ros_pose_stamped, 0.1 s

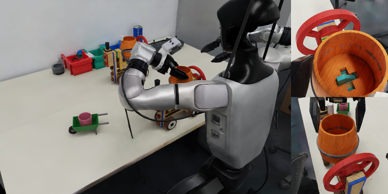R 188 -79 257, 32 88 -34, 94 -35 -2, 79. L 214 24 212, -32 -79 -52, -93 37 1, 71. Camera -325 574 625, 67 -49 -57, -59 -81 0
right_pose: {position: {x: 0.1880, y: -0.0788, z: 0.2570}, orientation: {x: -0.676, y: -0.464, z: -0.466, w: 0.332}}
right_gripper: {position: 0.0791}
left_pose: {position: {x: 0.2135, y: 0.0237, z: 0.2123}, orientation: {x: 0.488, y: -0.721, z: 0.273, w: 0.409}}
left_gripper: {position: 0.0714}

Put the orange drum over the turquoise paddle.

right_pose: {position: {x: 0.1880, y: -0.0788, z: 0.2569}, orientation: {x: -0.677, y: -0.463, z: -0.465, w: 0.333}}
right_gripper: {position: 0.0800}
left_pose: {position: {x: 0.2133, y: 0.0241, z: 0.2087}, orientation: {x: 0.490, y: -0.720, z: 0.271, w: 0.410}}
left_gripper: {position: 0.0302}
